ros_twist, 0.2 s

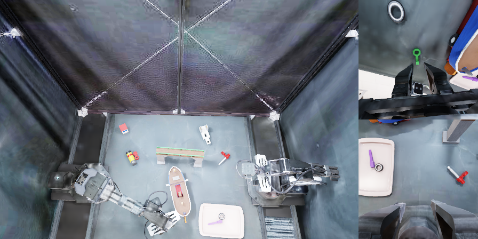R 1 -321 226, 0 34 -94, 100 -1 0, 38. L -201 56 28, -2 -1 -100, 49 -87 0, 30. Camera -222 6 1251, 44 0 -90, 2 -100 1

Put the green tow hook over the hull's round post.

right_twist: {linear: {x: 0.000, y: 0.000, z: 0.000}, angular: {x: 0.00, y: 0.00, z: 0.00}}
right_gripper: {position: 0.038}
left_twist: {linear: {x: 0.001, y: 0.001, z: -0.003}, angular: {x: 0.00, y: 0.00, z: 0.00}}
left_gripper: {position: 0.026}
